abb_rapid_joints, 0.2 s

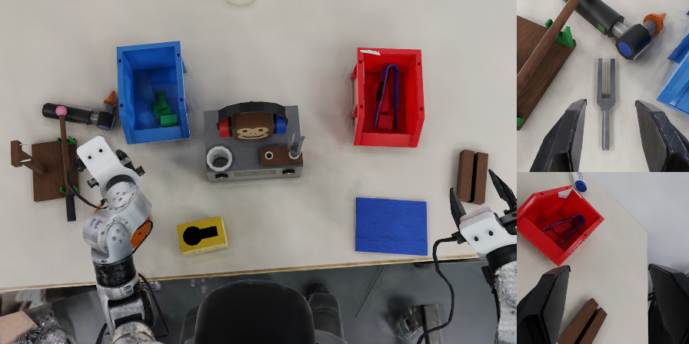R joints 34 -62 -44 -14 35 -5 27, 259 -329 182, 95 16 -26, 29 -73 61, 56. L joints -34 23 17 -9 -60 62 63, 352 265 53, 65 40 -65, 54 -84 2, 36. Camera 89 -1 922, 26 0 -97, -2 -100 0
T_ROB_R: MoveAbsJ [34.0,-61.8,-44.4,-14.5,35.3,-4.9,27.3], vmax, fine, tool0;
T_ROB_R: g_MoveTo 56.1;
T_ROB_L: MoveAbsJ [-34.3,23.4,17.3,-9.5,-60.5,62.5,63.0], vmax, fine, tool0;
T_ROB_L: g_MoveTo 36.3;

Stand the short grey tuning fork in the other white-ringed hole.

T_ROB_R: g_MoveTo 55.6;
T_ROB_L: MoveAbsJ [-33.3,25.0,12.9,-1.5,-53.1,53.9,53.2], vmax, fine, tool0;
T_ROB_L: g_MoveTo 36.9;
